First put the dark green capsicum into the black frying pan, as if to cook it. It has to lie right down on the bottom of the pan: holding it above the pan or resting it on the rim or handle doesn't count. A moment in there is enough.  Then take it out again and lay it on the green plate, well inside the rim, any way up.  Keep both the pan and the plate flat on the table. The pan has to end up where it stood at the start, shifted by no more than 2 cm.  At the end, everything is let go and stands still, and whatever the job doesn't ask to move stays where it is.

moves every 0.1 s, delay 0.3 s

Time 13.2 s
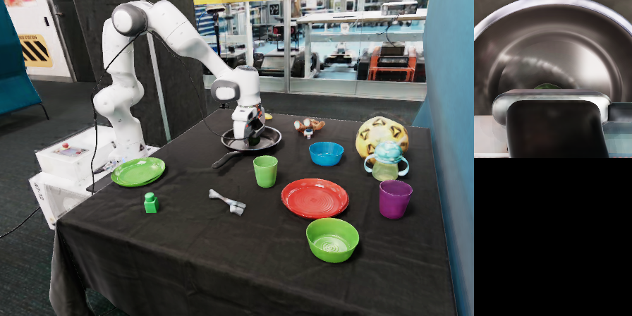C528 R505635533500600500452500412078e412516554

hold
hold
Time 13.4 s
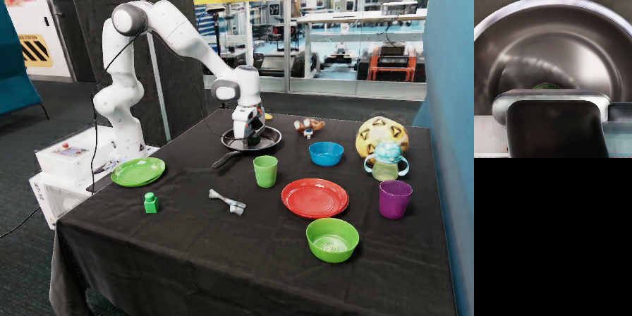C528 R505635533500600500452500412080e412516554

hold
hold
hold
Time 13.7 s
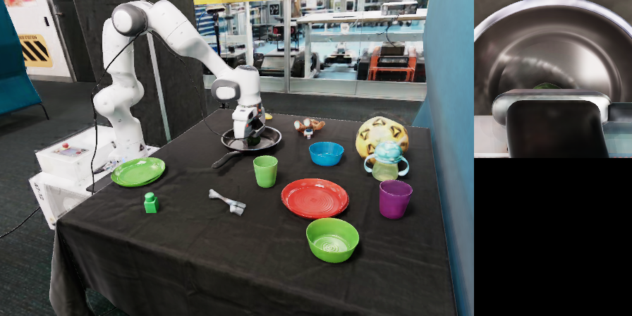C528 R505635533500600500452500412080e412516554

hold
R500500501500500500460
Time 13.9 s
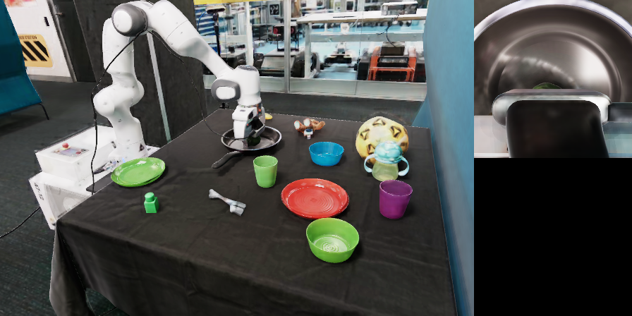C528 R505635533499600500452499412080e412516554

R500500501500500500460
R500500501500500500460
R500500501500500500460
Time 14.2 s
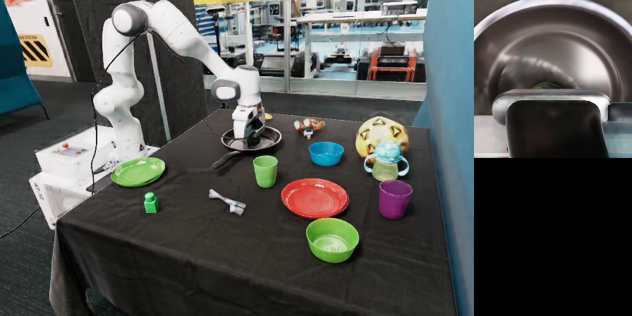C528 R505635533499600500452499412067e412516554

R500500501500500500460
R500500501500500500460
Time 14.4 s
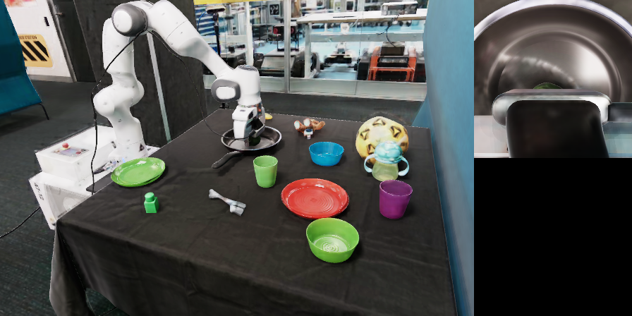C528 R505635533499600500452499412060e412516554

R500492500
R500485500
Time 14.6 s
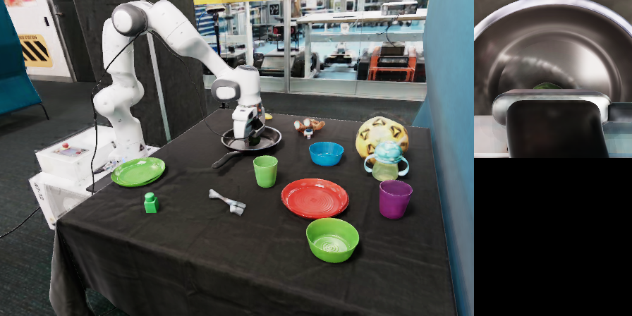C528 R505635533499600500452499412060e412516554

R497470499
R493457498
R477448493
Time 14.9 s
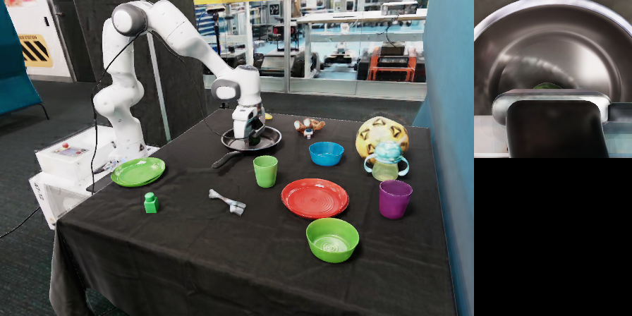C528 R505634533499600500452499412060e412516554

R461444487
R449456482
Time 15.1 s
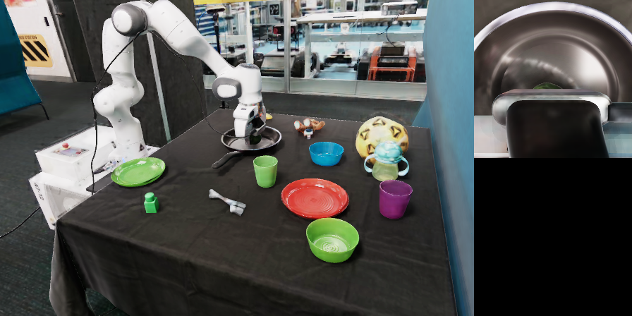C528 R506631532498600500452499412060e410515554

R440470479
R436484481
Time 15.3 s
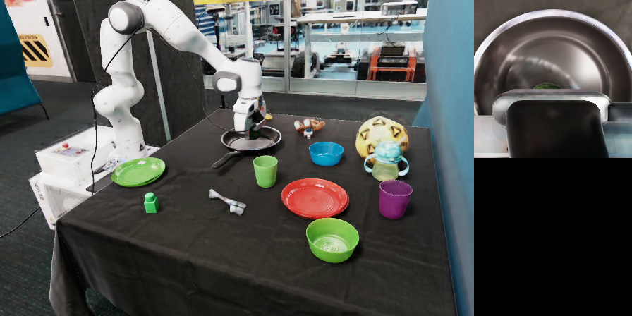C528 R505624531498600499451498413060e406513555

R448492488502499498490
R450495490502498498490
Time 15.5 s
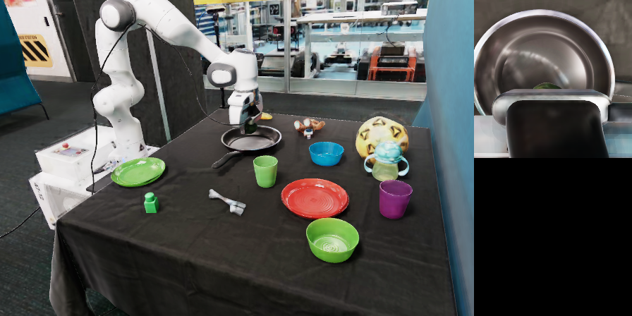C528 R499618527498600499451498413060e399511556

R451496489502498497490
R447496487501498497490
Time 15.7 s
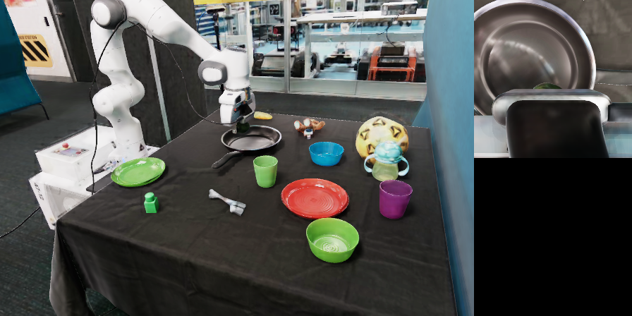C528 R491617524497600499450497413060e394509557

R455495490501499496490
R454494489501499495490
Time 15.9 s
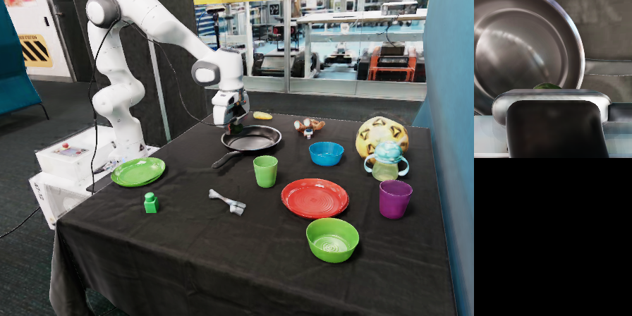C528 R486617522496600499451497413060e390508558

R452494488501498495490
R448495486500498495490
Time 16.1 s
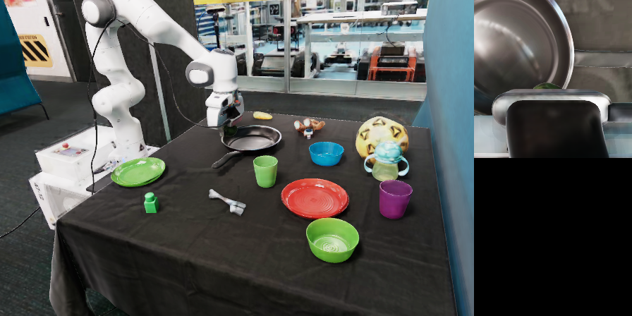C528 R480618519495600500450497413060e387507558

R456495490500498495490
R455495490500498495490
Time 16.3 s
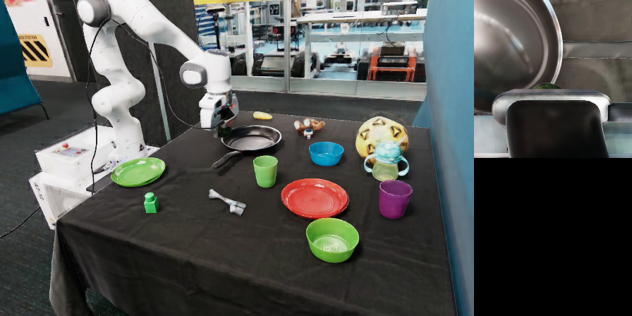C528 R475617518495600500450498413060e383507559

R453496489499497495490
R449496486499497495490
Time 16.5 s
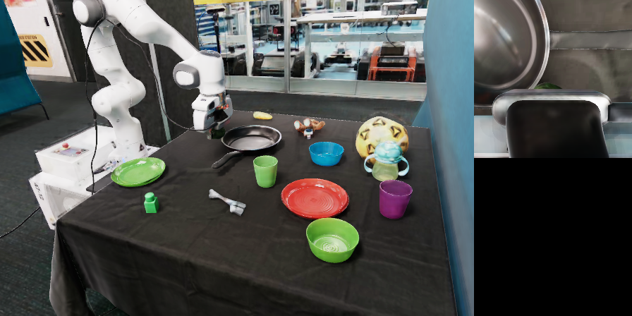C528 R469617515495600501450498414060e380506560

R457496490499498495490
R456496491499498495490
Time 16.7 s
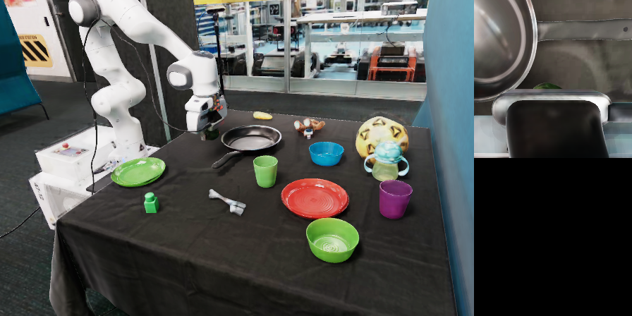C528 R464617513496600501450499413060e376506561

R455496491499498495490
R450497489499497495490
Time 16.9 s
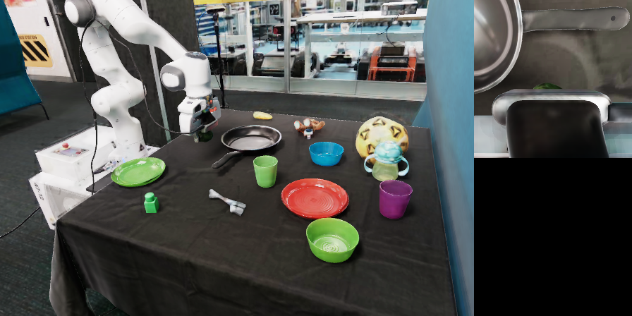C528 R458617509495600501450498414060e372506562

R458497492500497495490
R457497493500497495490
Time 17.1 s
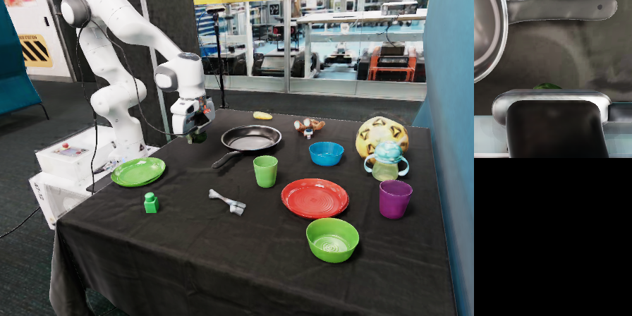C528 R453617507495600501450498414060e369506563

R455497493500497495490
R451497491500498496490
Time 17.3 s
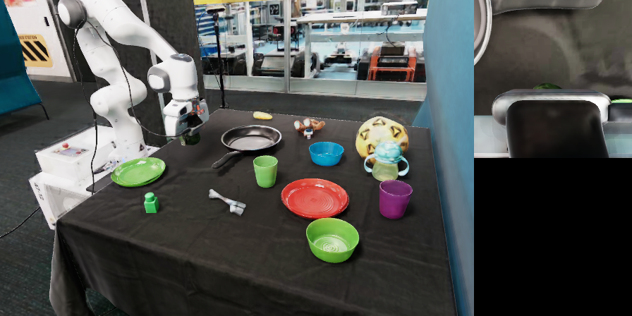C528 R447617504496600501450498414060e366507564

R459497495500498496490
R458496495500498496490
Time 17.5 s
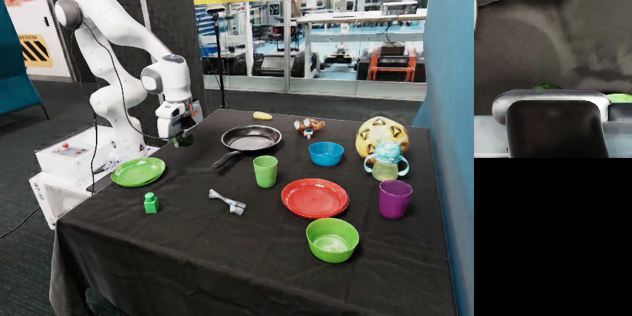C528 R442617502496600501450498413060e363507566

R457496495500497496490
R452497493500497496490
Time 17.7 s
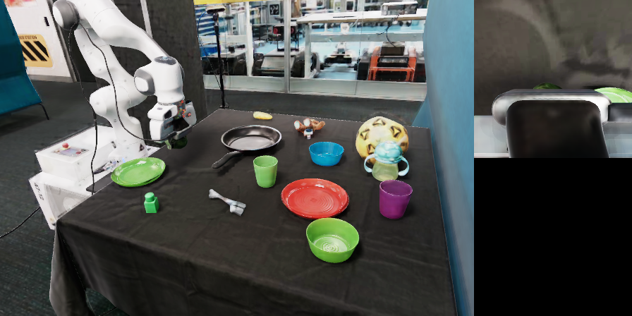C528 R436617499496600501449498414060e361507567

R461497497500497495490
R460499498500497495490
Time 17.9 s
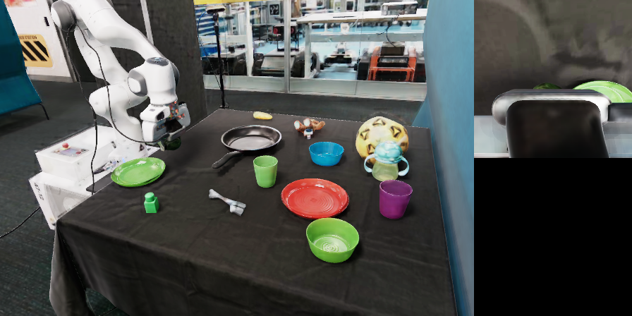C528 R431617497496600500450498414060e358508569

R459501498500497495490
R458502497500497496490
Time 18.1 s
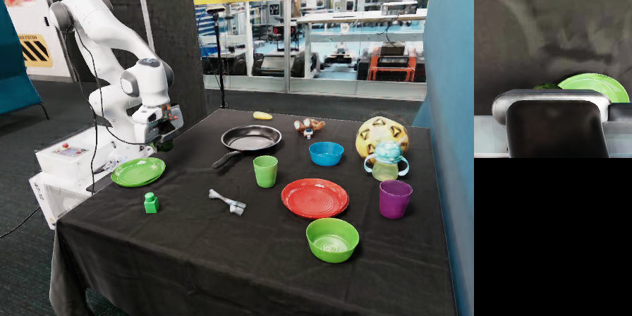C528 R424617494496600501449498414060e356508570

R458510496500497496490
R461517497500497496490
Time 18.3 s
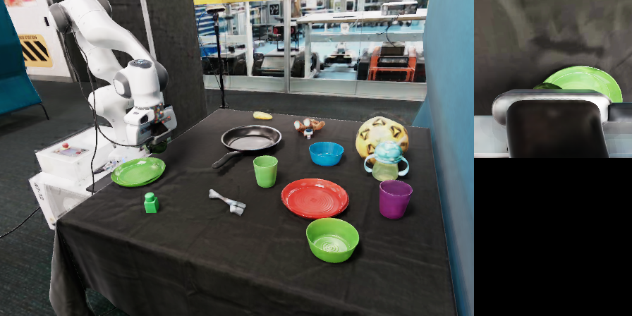C528 R419617492496600500450498414060e354509572

R471517500499497495490
R481523502499497495490
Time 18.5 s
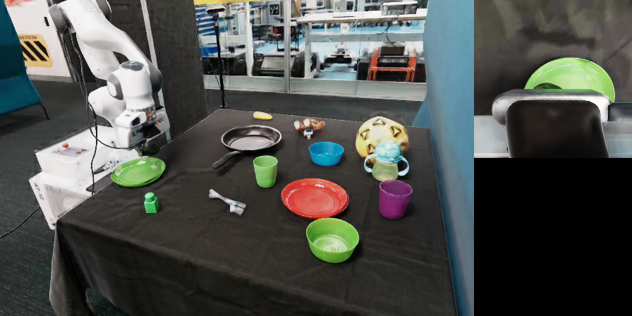C528 R413618489496600501450498414060e353509573

R488526503499497495490
R492528504499497496490
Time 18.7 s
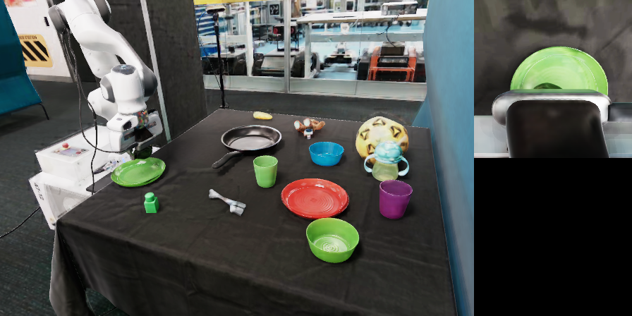C528 R407620488496600501450499414060e353509573

R494528503499497497490
R496526503499498498490
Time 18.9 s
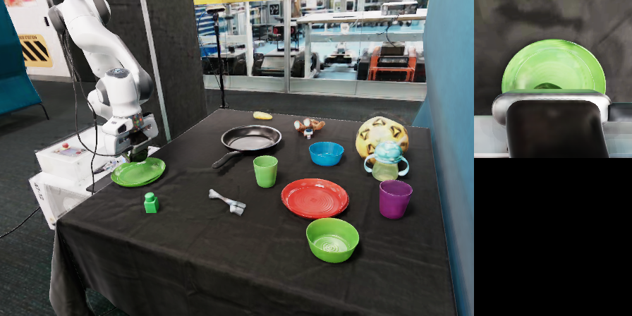C528 R405622488497600501450499414059e353509573

R497523502499498498490
R498520503500498498490
